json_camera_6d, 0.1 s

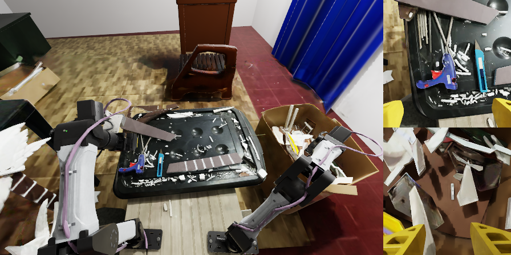R 618 132 784, 47 27 84, 59 61 -53, 41. L -268 59 609, 3 18 98, 100 0 -3, 79. Camera 754, -2 -64 -77
{"right": {"position": [0.618, 0.132, 0.784], "rotation": [0.658, -0.742, -0.127, 0.589, 0.612, -0.528], "gripper": 0.041}, "left": {"position": [-0.268, 0.059, 0.609], "rotation": [0.005, -0.983, 0.183, 1.000, 0.000, -0.028], "gripper": 0.079}}

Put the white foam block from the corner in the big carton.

{"right": {"position": [0.533, 0.148, 0.758], "rotation": [0.749, -0.656, 0.097, 0.598, 0.605, -0.526], "gripper": 0.047}, "left": {"position": [-0.268, 0.059, 0.609], "rotation": [0.005, -0.983, 0.184, 1.000, 0.000, -0.029], "gripper": 0.080}}
